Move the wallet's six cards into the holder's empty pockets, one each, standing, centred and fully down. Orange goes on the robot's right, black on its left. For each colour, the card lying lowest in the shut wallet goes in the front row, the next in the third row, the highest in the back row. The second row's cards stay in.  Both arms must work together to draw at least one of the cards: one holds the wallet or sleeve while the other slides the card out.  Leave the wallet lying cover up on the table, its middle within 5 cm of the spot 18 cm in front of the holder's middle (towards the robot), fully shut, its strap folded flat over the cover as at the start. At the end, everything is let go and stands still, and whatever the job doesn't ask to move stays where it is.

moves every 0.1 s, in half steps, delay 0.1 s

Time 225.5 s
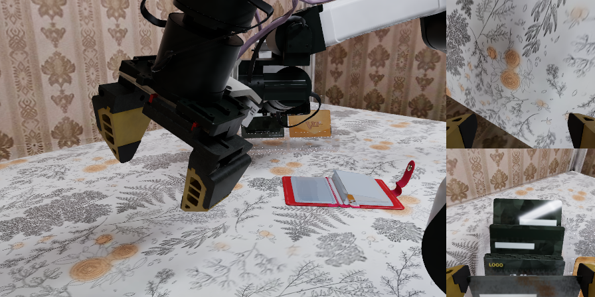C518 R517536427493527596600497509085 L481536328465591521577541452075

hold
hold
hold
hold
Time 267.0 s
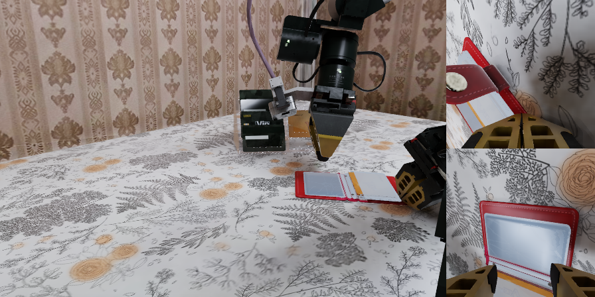C518 R537551388482590459517544588043 L561560369472577557535564431000

R529466483546506477527 L497514489493502502500
R531472485546506474518 L497514489493500502500
R533490487544508473526 L497514489493500502500
R539508493541508470517 L497514489493500502500
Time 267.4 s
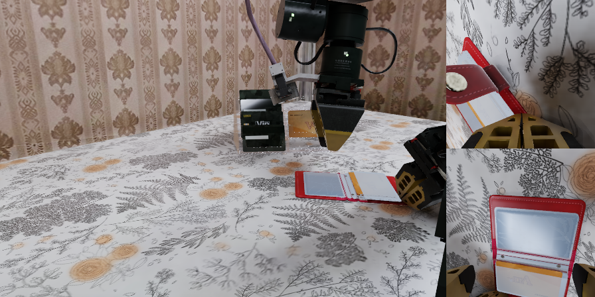C518 R537545382489598482516519597081 L561560369472577557535564431000

R543520501532510475509 L497514489493500502500
R538520506521510481500 L497514489493500502500
R530516509511512488500 L497514489493500502500
R527516506508510491500 L497514489493500502500
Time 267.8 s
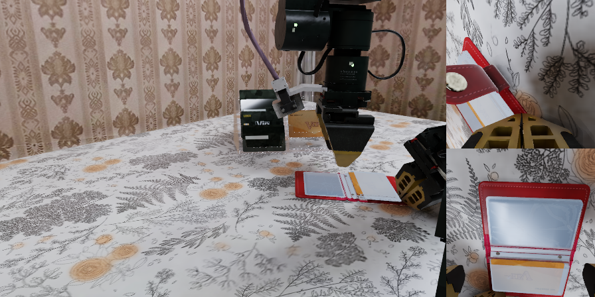C518 R540548380498600496516504599093 L561560369472577557535564431000

R530522503505508491500 L497514489493502502500
R528524499504508493500 L497514489493500502500
R521522495503508494500 L497514489493500502500
R514514494503508497500 L497514489493500502500
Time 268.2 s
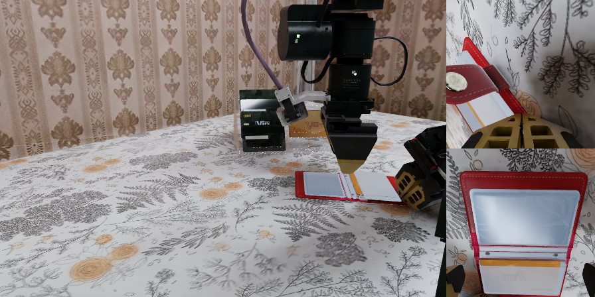C518 R542551381501600499517501598093 L561560369472577557535564431000

R511508494501506499500 L497514489493500502500
R514508497500506497500 L497514489493500502500
R515508498501506496500 L497514489493500502500
R515506498501506496500 L497514489493500502500
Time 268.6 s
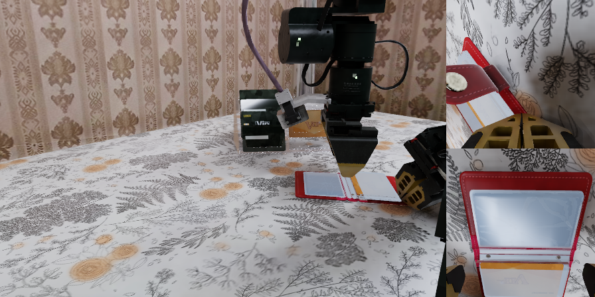C518 R542551381500600499517500598093 L561560369472577557535564431000

R513504498500506497500 L497514489493500502500
R513502498500506497500 L497514489493500502500
R507498498 L497514489493500502500
R503494497 L497514489493500502500
